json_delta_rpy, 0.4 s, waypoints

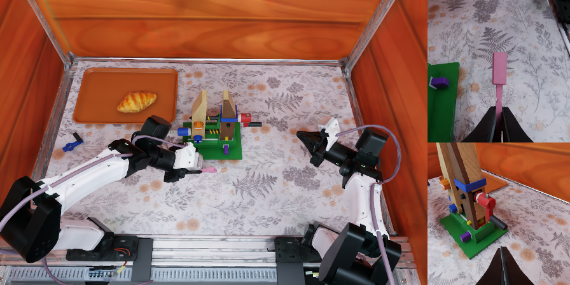R 288 -265 211, 64 73 -24, 75 -67 -1, 0. L 200 30 146, -1 -79 -61, -99 8 -8, 4. Camera -146 5 957, 48 -2 -88, 0 -100 3

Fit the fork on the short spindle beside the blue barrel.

{"right": {"position": {"x": -0.5, "y": 0.4, "z": -0.4}, "rotation": {"roll": -0.1, "pitch": 0.5, "yaw": 0.4}}, "left": {"position": {"x": 1.4, "y": -13.7, "z": 23.3}, "rotation": {"roll": -5.0, "pitch": -3.0, "yaw": -6.1}, "grip": 0.00}}
